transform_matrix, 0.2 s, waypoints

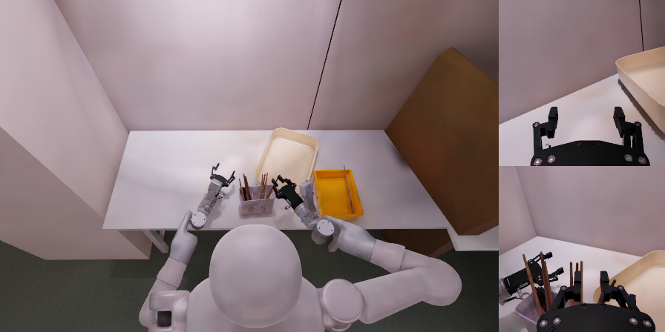R 462 -116 248, 85 53 -1, 53 -84 -12, 24. L 588 97 137, 90 -43 8, -39 -88 -26, 69. Camera -81 16 1206, 54 -2 -84, -4 -100 0
right matrix: 0.074 0.525 0.848 0.462 -0.091 -0.843 0.530 -0.116 0.993 -0.117 -0.015 0.248; gripper: 0.024
left matrix: -0.177 -0.395 0.902 0.588 -0.202 -0.882 -0.426 0.097 0.963 -0.257 0.076 0.137; gripper: 0.069

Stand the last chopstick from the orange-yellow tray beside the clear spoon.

right matrix: 0.174 0.523 0.835 0.473 -0.011 -0.847 0.532 -0.143 0.985 -0.101 -0.141 0.289; gripper: 0.015
